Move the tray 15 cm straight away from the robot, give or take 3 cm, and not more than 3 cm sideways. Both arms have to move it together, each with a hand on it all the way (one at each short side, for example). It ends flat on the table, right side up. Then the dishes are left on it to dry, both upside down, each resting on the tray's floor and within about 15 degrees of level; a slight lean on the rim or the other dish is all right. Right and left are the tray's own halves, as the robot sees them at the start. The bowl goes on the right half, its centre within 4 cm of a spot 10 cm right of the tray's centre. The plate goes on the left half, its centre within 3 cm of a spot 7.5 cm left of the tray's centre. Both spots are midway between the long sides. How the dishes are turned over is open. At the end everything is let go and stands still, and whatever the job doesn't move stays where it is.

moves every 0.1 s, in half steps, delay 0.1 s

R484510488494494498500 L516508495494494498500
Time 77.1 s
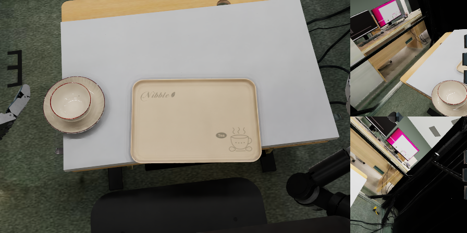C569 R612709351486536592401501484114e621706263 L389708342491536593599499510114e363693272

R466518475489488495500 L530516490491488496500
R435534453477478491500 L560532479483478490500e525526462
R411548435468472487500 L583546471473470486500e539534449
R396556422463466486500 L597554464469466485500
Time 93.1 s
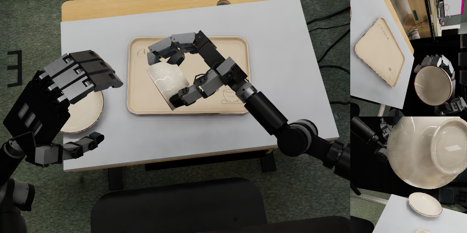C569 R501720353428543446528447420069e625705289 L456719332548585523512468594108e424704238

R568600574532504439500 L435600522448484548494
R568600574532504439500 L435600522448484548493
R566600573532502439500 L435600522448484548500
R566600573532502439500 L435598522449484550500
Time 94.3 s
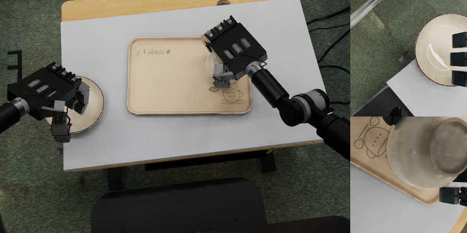C569 R536774390521598497487499401069e615703297 L429759341484588454485543589093e417706246

hold
hold
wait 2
R500506503 L497514498
R500514503498500499500 L491526496
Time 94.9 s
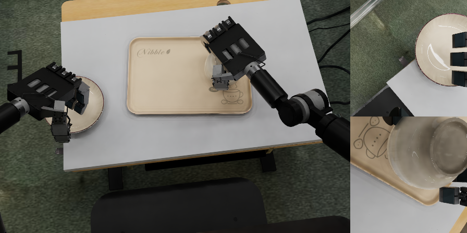C569 R535774390520598497488499401069e614703298 L429760341484588455485543589093e416706246

R500528503494500498500 L485544494
R500538503491500499500 L483558493
R499534504494500498500 L491556489
R498528503497500498500 L499548487
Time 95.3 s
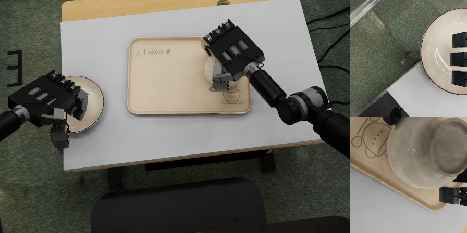C569 R536781391522597492487494401069e612702301 L426771339483588455485543589093e415706245

R497518500498500499506 L507532483
R500510500500500500506 L511520478
R504504495500500500518 L517510470
R504500491500500500518 L520504462
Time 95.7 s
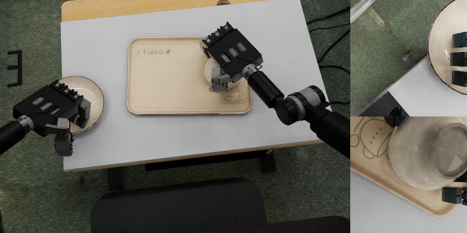C569 R536784391522597491488494401085e610701302 L428776335484588455484543589093e417706241

R507496490500500500524 L526502454
R510494490500500500518 L530502448
R509472491500500500513 L531502443
R505452494500500500507 L532502442
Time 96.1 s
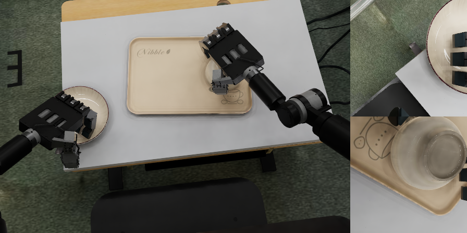C569 R537781389523597492488495401113e613702299 L434776325484588455485543589093e421704231

R504434495 L532502442
R504426498 L532500442
R502444497 L532502442
R500462497 L532502442
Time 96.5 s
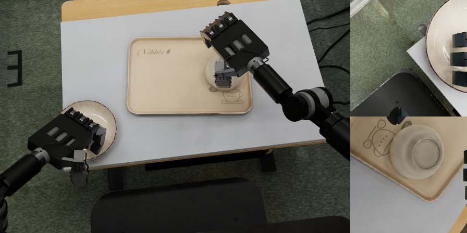C569 R537766389522597493488495401114e616704293 L440776314484588455485543589093e425700220

R500482497 L530502445e494480444
R498496499 L529500447e484480444
L523502455
L520502462
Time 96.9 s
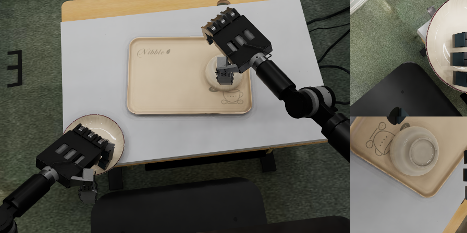C569 R538764389522597492488495401114e616704291 L446776303484588455485543589093e425696211

L512500477e480492476
L508500486e469500482
L500502493
L500500497
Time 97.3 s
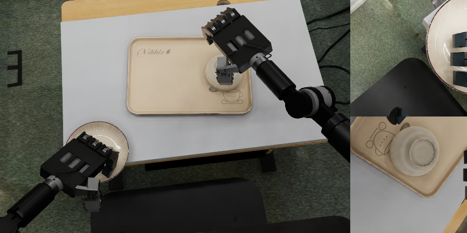C569 R538764389522597492488495401114e616704291 L448776300484588455485543589093e423694206

hold
hold
R510494497497504508500 L500490503
R517486493493506517500 L499480504
R536476484488512531500 L498472506509504504500
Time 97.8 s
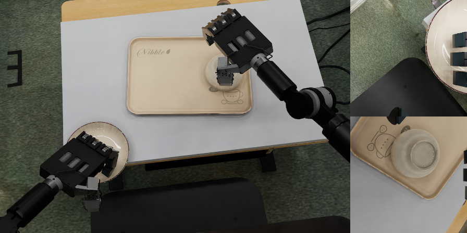C569 R538763388516598489486491401114e620704289 L448774301484588454484543589093e421694205

R551466480483518540500 L497470508517508507500e464494474
R561464477480520545500 L496486505533516512500e444488462
R562462476480520548500 L490506503549522518500
R565462475482522549500 L494520501555524516500
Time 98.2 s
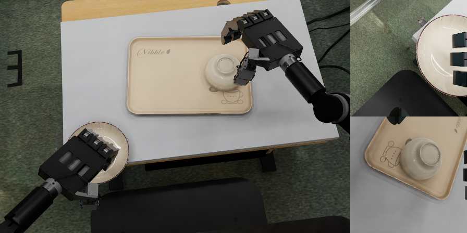C569 R549755383480595475479471407114e634703284 L446771302470593479492520598093e418692201

R565460475482522549500 L494526508561526517505
R565462475480522548500 L492540521568528519507
R565462475480520548500 L489552529568528519500
R559464476480520548500 L489556539561526517500
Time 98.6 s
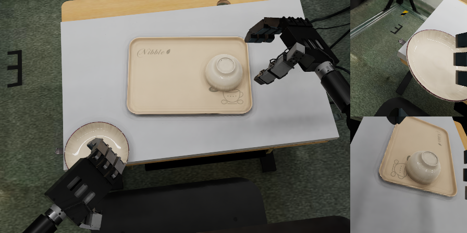C569 R562746378443576469480450416114e649698278 L444780305456585528514476596099e418694207

R558466478483520544500 L491558540555524516500
R543474482488514531500 L491540533539518511500
R531484488491508519500 L494526523525512506500
R514492495496504509500 L498512513513506502500
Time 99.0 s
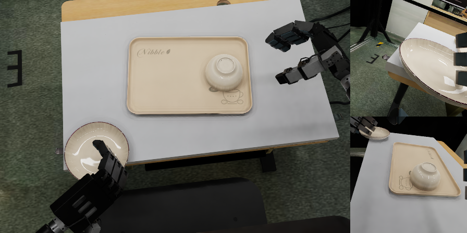C569 R571741374423556469485437424114e658693274 L442790311454567558530450581099e412703224

R503500500 L500502507
R500500500
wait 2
L503500507
L505500514
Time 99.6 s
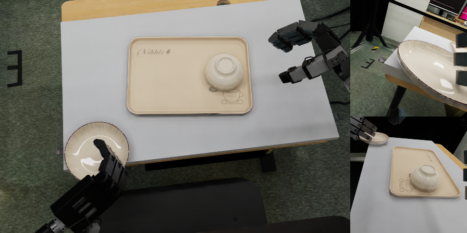C569 R572740374422555470485437424114e660693274 L442790312455567560531449580099e411705230

L507498525
L508498533
L509500536
L509500536
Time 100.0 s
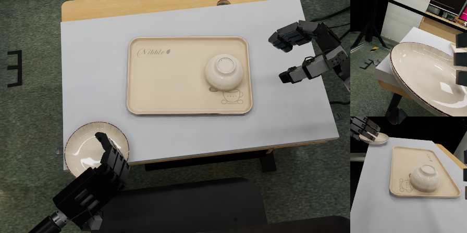C569 R572740374422555470485437424114e660693274 L444789318455567560530449580099e412705234

L508496533
L506492529
L504486518502500501480
L503478510502500501480
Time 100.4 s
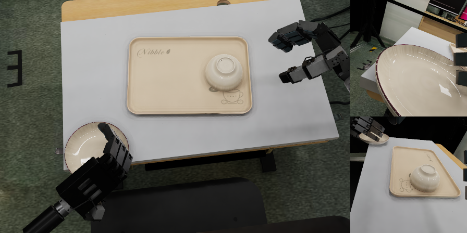C569 R572740374422555470485437424114e660693274 L445788324455567560531448580075e413705236

L502478504500500500484
L500480503500500500479
L499484504499500502485
L500488503500500500478
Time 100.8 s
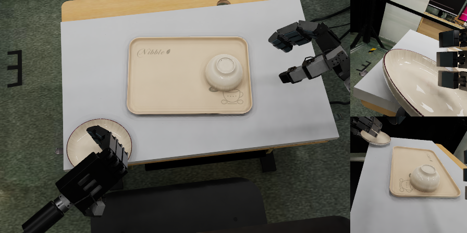C569 R572740374422555470485437424114e660693274 L445784325456567560531449580032e413705231

L500490503500500500486
L500490503500500500480
L500490503502500501494
L500490503500500500489
